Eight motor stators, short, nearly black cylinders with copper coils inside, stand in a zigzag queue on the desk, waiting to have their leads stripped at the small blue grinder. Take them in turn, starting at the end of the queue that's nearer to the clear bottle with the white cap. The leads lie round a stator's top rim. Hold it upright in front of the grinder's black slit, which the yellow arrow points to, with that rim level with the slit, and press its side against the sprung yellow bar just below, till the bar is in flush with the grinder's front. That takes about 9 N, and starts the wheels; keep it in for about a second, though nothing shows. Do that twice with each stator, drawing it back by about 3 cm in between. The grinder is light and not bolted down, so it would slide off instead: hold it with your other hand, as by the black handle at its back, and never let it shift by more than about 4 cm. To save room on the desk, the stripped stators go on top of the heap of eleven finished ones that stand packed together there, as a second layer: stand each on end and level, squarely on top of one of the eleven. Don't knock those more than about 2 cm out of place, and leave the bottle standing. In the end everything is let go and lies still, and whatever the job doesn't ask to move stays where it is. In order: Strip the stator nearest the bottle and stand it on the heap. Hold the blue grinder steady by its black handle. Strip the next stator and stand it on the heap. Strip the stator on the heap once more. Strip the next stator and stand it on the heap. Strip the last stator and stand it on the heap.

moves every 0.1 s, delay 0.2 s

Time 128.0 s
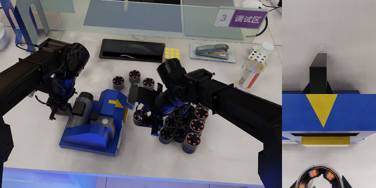C554 R508664344445584505514503599043 L444667355468595505516500599014

R498496503 L514504494497502494490
R499496503 L514504494497502494490
R499496503 L514504494497502494490
R499497502 L514504494497502494490
R499498501 L514504494497502494490
L514504495497502494490
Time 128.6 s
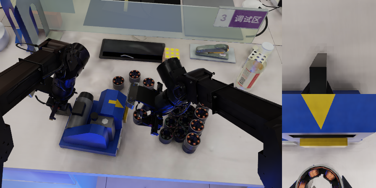C554 R508663345445583506515502599043 L444667355468595505516500599014

L514504495497502494490
R493500502 L514504494497502494490
R486501504500499501490 L514504494497502494490
R479502504500499502490 L514504494497502494490
R476502502500499502490 L514504494497502494490
R477500501501499503490 L514504494497502494490
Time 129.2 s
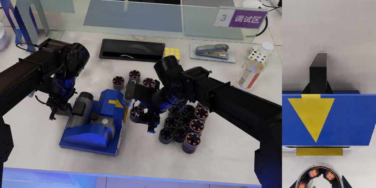C554 R504663346444583507514501599043 L444667355468595505516500599014

R473499502502498505490 L514504494497502494490
R474499502503497506490 L514504494497502494490
R474498502503497506490 L514504495497502494490
R475498502504496506490 L515504495497502494490
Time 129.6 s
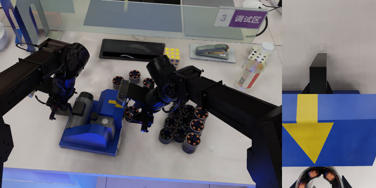C554 R501663347445583506516503599043 L444667355468595505515500599014

R476498502504496506490 L515504494497503494490
R477497501504495507490 L516504494497503494490
R477497501504495507490 L516504495497503494490
R477497501504495507490 L516504495497503494490
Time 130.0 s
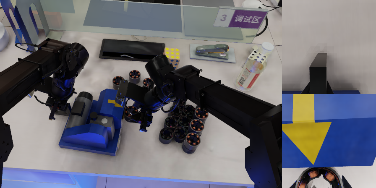C554 R501664347446584506517504599043 L444667355468595505515500599014

R477497501504495507490 L516504494497503494490
R477497501504495507490 L516504494497503494490
R477497501504495507490 L516504495497503494490
R477497501504495507490 L516504495497503494490
R477497501504495507490 L516504494497503494490
R477497501504495507490 L516504494497503494490
R477497501504495507490 L516504494497503494490
R484498500504496505490 L516504495497503494490
R492498499503496504490 L516504495497503494490
R502499498503497502490 L516504494497503494490
R511499496502497501490 L516504494497503494490
R516499496501497501490 L516504495497503494490
R523499494 L516504495497503494490
R522498496 L515504494497502494490
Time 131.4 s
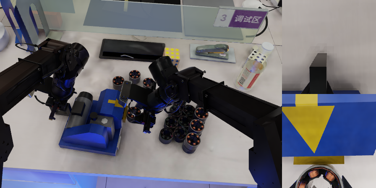C554 R503664346445583507515502599043 L444667355468595505515500599014

R514499495 L513504495498501494490
R500499495 L511504495498501494490
R492499496 L511504495497501494490
R483499498 L511504495497501494490
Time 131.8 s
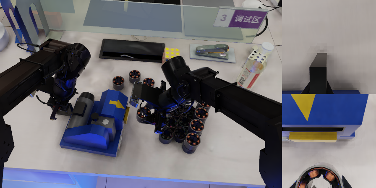C554 R510664346445583507515501599043 L445667355468595506517500599014

R478500500 L511504495497501494490
R476502501499500501490 L511504495497501494490
R477502502500500502490 L511504495497501494490
R476501503502499504490 L511504495497501494490
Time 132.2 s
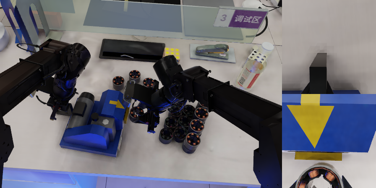C554 R504663346444583506513502599043 L445667355468595506517500599014

R471500503503498506490 L511504495497501494490
R473499503503497506490 L511504495497501494490
R472498503504497506490 L511504495497501494490
R474498501504496507490 L512504495497501494490
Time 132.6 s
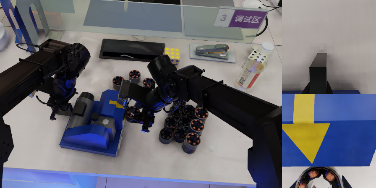C554 R502663347445583506516503599043 L445667355468595505516500599014

R475497501504495507490 L514504495497502494490
R475497501504495507490 L514504495497502494490
R475497500504495507490 L514504495497502494490
R475497500504495508490 L514504495498502494490
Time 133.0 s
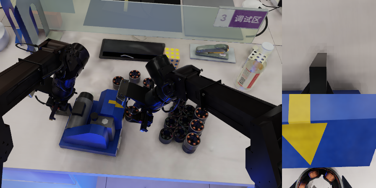C554 R501664347446584506517504598043 L444667355468595505516500599014

R475496500504495508490 L514504495498502494490
R475496500504495508490 L514504495497502494490
R475497500504495508490 L514504495497502494490
R475497500504495508490 L514504495497502494490
R475496500504495508490 L514504496497502494490
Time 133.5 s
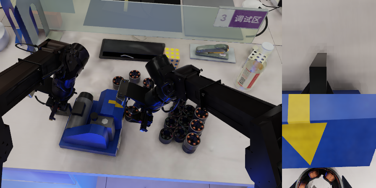C554 R501664347446584506517504598043 L444667355468595505516500599014

R475496500504495508490 L514504495497502494490
R475497500504495508490 L514504495497502494490
R475496500504495508490 L514504495497502494490
R483497500504495506490 L514504495497502494490
R491498499503496504490 L514504495497502494490
R501498497503496503490 L514504495498502494490
R511499496502497502490 L514504495498502494490
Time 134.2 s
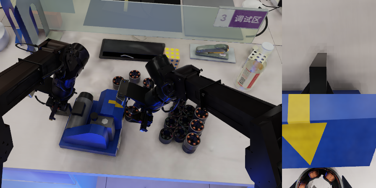C554 R501664347446584507517503598043 L444667355468595505516500599014

R513499495501497502490 L514504495497502494490
R517499494 L513504495497502494490
R518498496500510501490 L512504495497501495490
R515499495500522500490 L512504496497501495490
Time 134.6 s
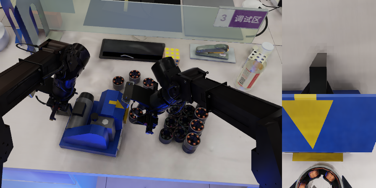C554 R505664346445583507515502599043 L445667355469595505517500599014

R513498499501530500490 L512504496498501495490
R513497502501534500490 L511504496498501495490
R514498503501536500490 L510504495498501495490
R515498502501536500490 L510504495498501495490
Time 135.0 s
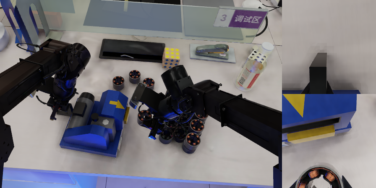C554 R512664344449583521540502592043 L445667355469595505517500599014

R515498502501536500490 L510504495497500495490
R517498503501536500490 L510504495497500495490
R517499503501536500490 L511504496497500495490
R518499502501537499490 L511504496498501495490
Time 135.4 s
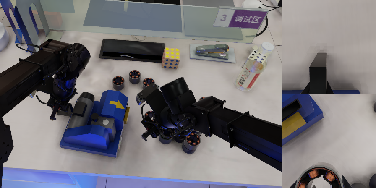C554 R517663343463584540575501566043 L445667355469595506517500599014

R519498501502537499490 L510504496498501495490
R521499500501537499490 L510504495498500495490
R522499499501537498490 L510504495498500495490
R522499499501537498490 L510504495497500495490
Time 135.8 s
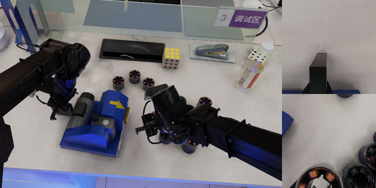C554 R521663343483584552596501529043 L445667355469595505517500599014

R520501498501537497490 L510504495497500495490
R520502497501537497490 L510504496498500495490
R518503493502531496490 L510504496498500495490
R517504490502524496490 L510504496498500495490
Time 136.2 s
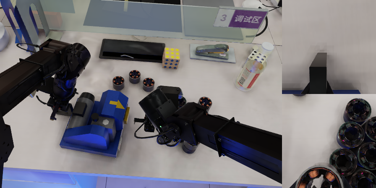C554 R526663342506584553599501486043 L445667355469595505517500599014

R512505489502514496490 L510504495497500495490
R507505490502507496490 L510504495497500495490
R507503495503503495490 L510504496498500495490
R508501499503502495490 L510504496498500495490
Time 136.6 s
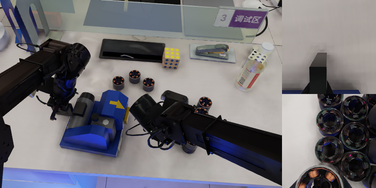C554 R528665338518585550593502463043 L445667355469595505517500599014

R509498502503502495490 L510504496498501495490
R509498503503502495490 L510504495498500495490
R509498502503502495490 L510504495498500495490
R509498502503502495490 L510504495497500495490
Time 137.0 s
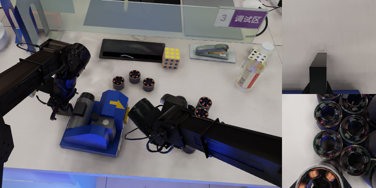C554 R527666336519585549593501462043 L445667355469595505517500599014

R507499501502501496490 L510504495497500495490
R504499500 L510504495498500495490
R502500500 L510504496498500495490
L510504495497500495490
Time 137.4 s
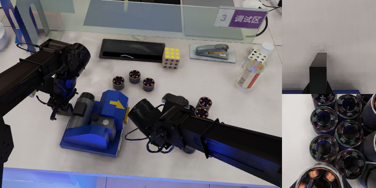C554 R529665337522583551592499461043 L445667355469595505517500599014

L510504495497500495490
L510504496498500495490
R499503498 L510504496498500495490
R497506495 L510504496498500495490
R497508496 L510504495497501495490
R497507499 L510504495497500495490
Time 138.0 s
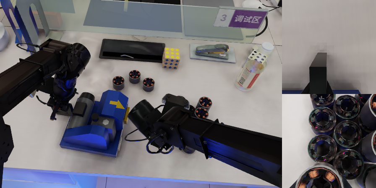C554 R529666336523583551592498461043 L445667355469595505517500599014

R498504501501501501514 L510504495498500495490
R498502501501501501514 L510504496498500495490
R498502500500501501510 L510504496498500495490
R498503499 L510504495497500495490
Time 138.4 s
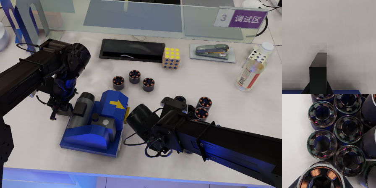C554 R529667336524582552592498461050 L445667355469595505517500599014

R499503499 L510504495497501495490
R499502499 L510504495498500495490
R499502499 L510504496498500495490
R499494499 L510504495497500495490
R498485499 L510504495497500495490
R499471500499489500500 L510504496498500495490
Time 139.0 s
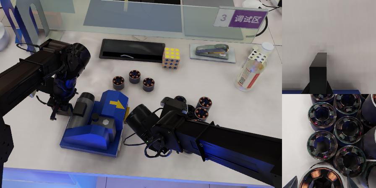C554 R529667336524582552592498460055 L445667355469595505517500599014

R499461501498478500500 L510504496498500495490
R497470513498470499500 L510504496498500495490
R496486523497467498500 L510504495497500495490
R491499535497464499500 L510504495497500495490
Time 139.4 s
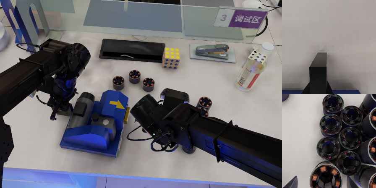C554 R528657337515583554597499475055 L445667355469595505517500599014

R488502543498461500500 L510503495498500495490
R486504547499460500500 L510504496498500495490
R486504546500460500500 L510504496498500495490
R486504545500459500500 L510504495498500495490
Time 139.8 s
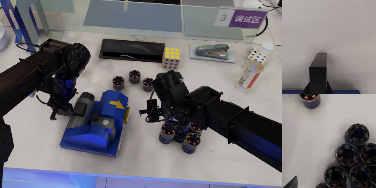C554 R527657350493586551599498517055 L445667355469595505517500599014

R487504544500459500500 L510504495498500495490
R488505542499459500500 L510504495497500495490
R489506539498460500500 L510504495497500495490
R490509533497460500500 L510504495498500495490
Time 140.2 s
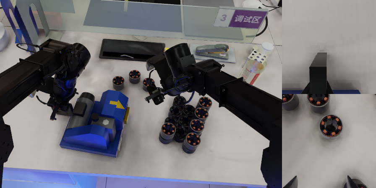C554 R523659370471586541580498560055 L445667355469595505517500599014

R491512527497461500500 L510504496498500495490
R493515511497469500500 L510504495497501495490
R495517497497476501500 L510504495497500495490
R495507493498486502500 L510504496498500495490
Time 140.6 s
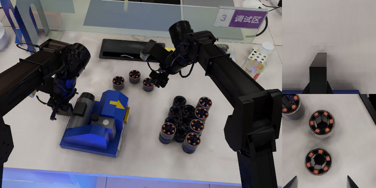C554 R521664386458588523546499589055 L445667355469595505517500599014

R495499495499493503500 L510504496498500495490
R496495497500497503500 L510504496498500495490
R496496498500498503500 L510504495497500495490
R496497498500498503500 L510503495497500495490
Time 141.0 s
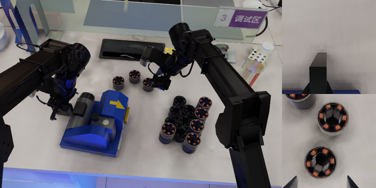C554 R521668385456589514533501594055 L445667355469595505517500599014

R496496498500498503500 L510504495498500495490
R497496499 L510504496498500495490
R498496500 L510504496498500495490
R499497500 L510504495497500495490
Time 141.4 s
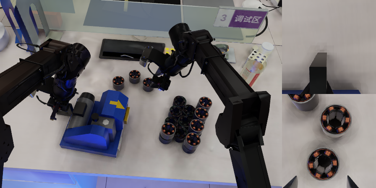C554 R520668384454588513532502595055 L445667355469595505517500599014

L510503495498500495490
L510503495498500495490
L510504496498500495490
R495505502 L510504495497500495490
R489510504 L510504495497500495490
R488519504 L510504495498500495490
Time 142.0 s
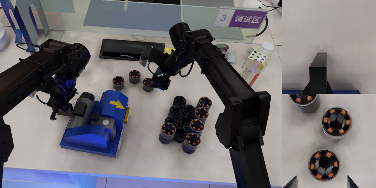C554 R519667384453587513531502595055 L445667355469595505517500599014

R489527502 L510503496498500495490
R495524503 L510504496498500495490
R499521503 L510504495497500495490
R500514502500502499473 L510504495497500495490
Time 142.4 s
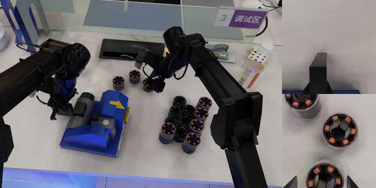C554 R515672385453587513530502595055 L445667355469595505517500599014

R501507502501502499473 L510504495498500495490
R501504501500501499484 L510504496498500495490
R501504501500501499485 L510504496498500495490
R501504500499501499485 L510504495497500495490
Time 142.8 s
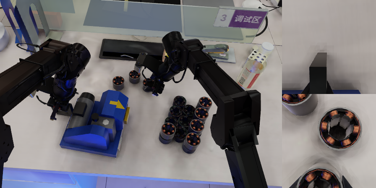C554 R515676385453587514531502595044 L445667355469595505517500599014

R501504500500501499485 L510504495497500495490
R501495500 L510503496498500495490
R501487501 L510504496498500495490
R500477497499498499490 L510504496498500495490
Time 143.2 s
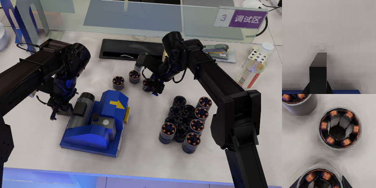C554 R515676385453587514531502595044 L445667355469595505517500599014

R499469494500496501490 L510503495498500495490
R497478476500495501490 L510504495498501495490
R494487462499494501490 L510504495497500495490
R489485452503492503490 L510503495497500495490
